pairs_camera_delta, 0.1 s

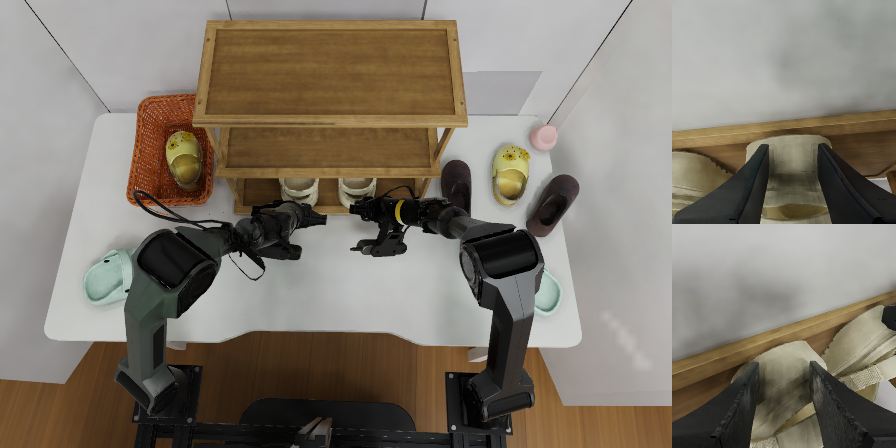R 66 -39 1069, -52 -14 84, -85 0 -53, 34. L -96 -33 1071, 7 -22 97, -99 -14 4, 36. Camera 1021, -1 -37 -93

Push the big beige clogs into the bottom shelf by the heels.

R: position x=+5 y=-17 z=+1 rotation rx=+0.9 ry=+1.0 rz=+0.7 grip=-1 | L: position x=+1 y=-15 z=-1 rotation rx=+0.8 ry=+0.6 rz=-0.8 grip=-1
